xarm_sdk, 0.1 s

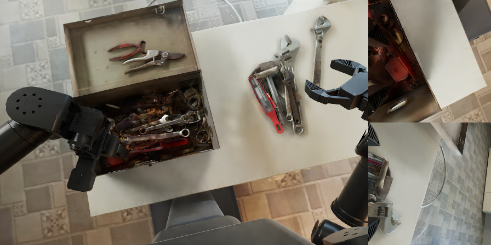R 373 -429 194, 75 34 -57, 40 -92 -2, 94. L 268 209 88, -21 11 -97, 41 91 1, 59. Camera 227 -16 772, 14 -3 -99, -21 -98 0
right.set_servo_cartesian([373.2, -429.0, 194.4, -178.0, -55.6, 22.0])
right.set_gripper_position(850)
left.set_servo_cartesian([267.6, 209.4, 87.9, 179.4, -13.6, 156.0])
left.set_gripper_position(529)

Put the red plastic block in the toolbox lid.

left.set_servo_cartesian([264.4, 209.6, 85.7, 179.5, -14.0, 155.3])
left.set_gripper_position(531)
